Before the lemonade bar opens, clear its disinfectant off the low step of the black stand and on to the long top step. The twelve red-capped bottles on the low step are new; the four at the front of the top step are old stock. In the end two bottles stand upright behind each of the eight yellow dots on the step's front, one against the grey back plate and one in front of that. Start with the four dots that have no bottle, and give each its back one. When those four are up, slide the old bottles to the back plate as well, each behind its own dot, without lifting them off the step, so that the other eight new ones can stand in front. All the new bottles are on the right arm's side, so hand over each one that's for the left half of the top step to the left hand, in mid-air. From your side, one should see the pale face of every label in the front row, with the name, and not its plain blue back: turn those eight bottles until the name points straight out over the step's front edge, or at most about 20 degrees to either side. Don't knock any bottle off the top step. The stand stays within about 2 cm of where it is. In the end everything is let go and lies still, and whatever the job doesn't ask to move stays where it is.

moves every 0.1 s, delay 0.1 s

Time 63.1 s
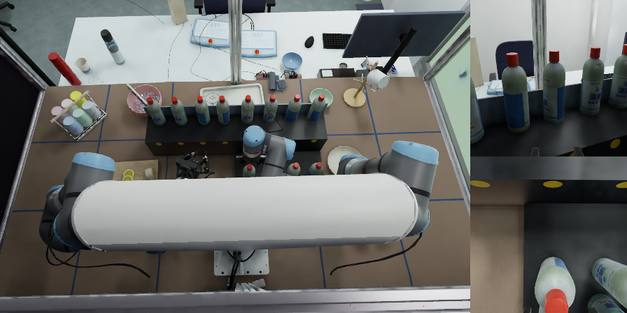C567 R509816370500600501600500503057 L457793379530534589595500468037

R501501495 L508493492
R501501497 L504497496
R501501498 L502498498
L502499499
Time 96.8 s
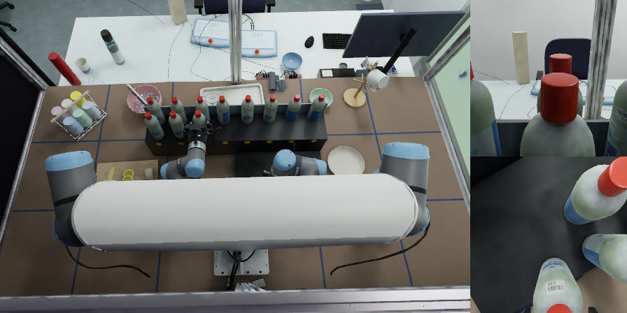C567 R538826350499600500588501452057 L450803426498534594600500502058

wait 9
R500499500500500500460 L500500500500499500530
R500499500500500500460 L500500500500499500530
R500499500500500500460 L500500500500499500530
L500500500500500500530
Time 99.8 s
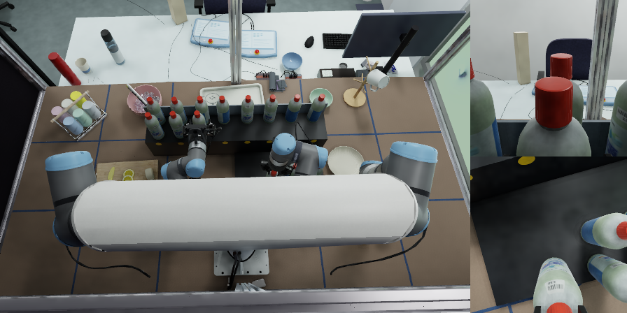C567 R534806362499600500599501489038 L450803426498534594600500502087

R480452562501421499490
R474454562501419500490
R468455561500417500490
R458458557500415500490 L500499490
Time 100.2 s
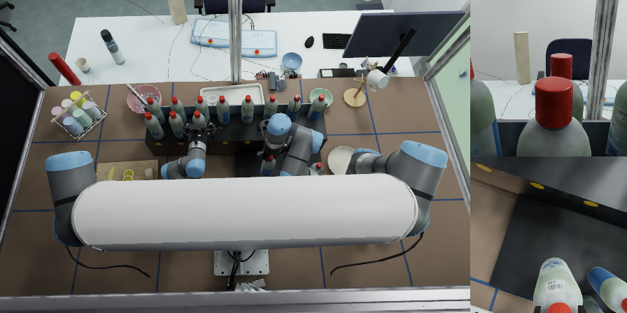C567 R530796373500600500591500541038 L450803426498534594600500502087

R449460554500413499490 L500499481
R438466546500411499490 L501497461
R429471539500410499490 L502496444
R422478528500409500490 L506490425500506500500
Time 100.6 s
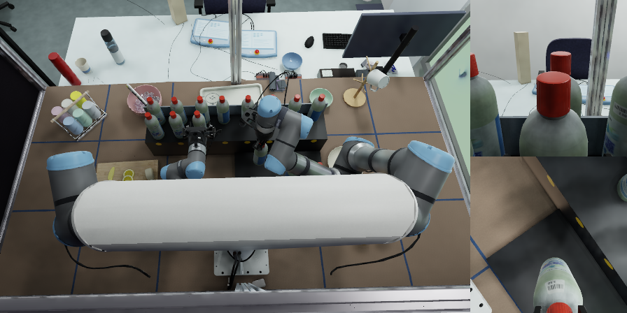C567 R519788385500600500548500587038 L450803422498534594600500502087

R417484520500409500490 L510485411500511500500
R414490512500409500490 L513479408500517500500
R412494506500410500490 L516475409500521500500
R410497503500415500490 L516474420500521499500
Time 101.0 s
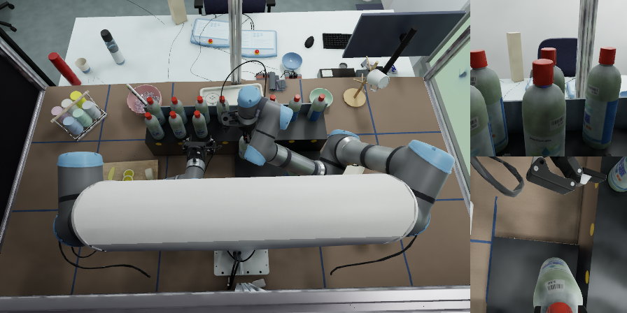C567 R501784390500600500479500598038 L453801402505534594600501495087

R409498501500420500490 L515475430500519499500
R414499500500439500490 L515481449500516499500
R418499499500456500490 L515487464500512500500
R432499499500473500490 L517496489500511500500
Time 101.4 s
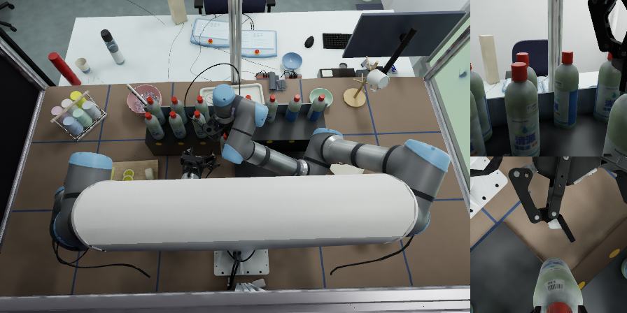C567 R480783391500600500424500564038 L457795385520534592598500478087

R443499499500485500490 L518503509500511500500
R461499499500493500490 L519510525500509500500
R475500499500497500490 L519513537500506500500
R486500499 L516513536500504500500
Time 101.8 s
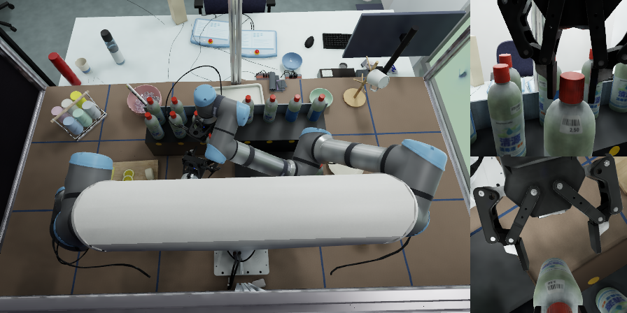C567 R466783390500600500414500551038 L461795385528534590595500470087

R493500499 L513511533
R496500499 L509508523
R498500499 L505505515
L503502508
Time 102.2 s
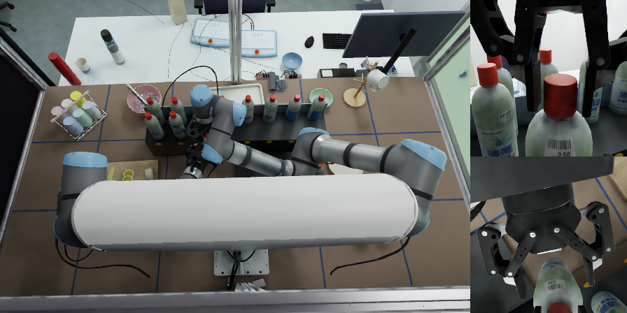C567 R464783390500600500413500550038 L464798393530534589595500468087

L501501504
L501500503
hold
hold
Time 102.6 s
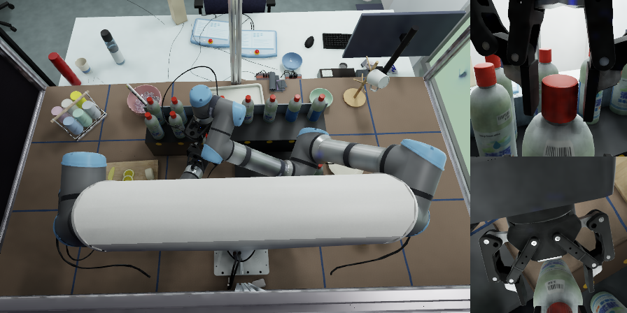C567 R463783390500600500413500550038 L465799394530534589595500468087

hold
hold
hold
hold
L500500499500500500460
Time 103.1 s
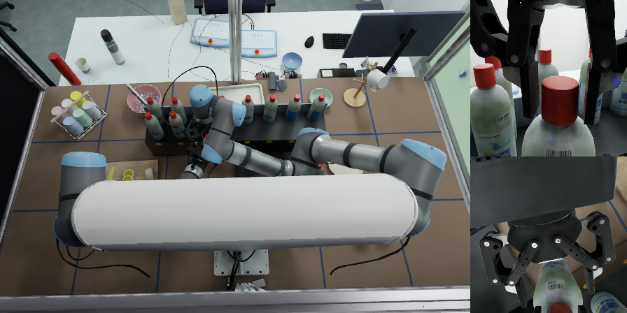C567 R463783390500600500413500550038 L465799395531534589595500468087

L501500500500500500460
L501500500500500500460
hold
L501501500500500500460
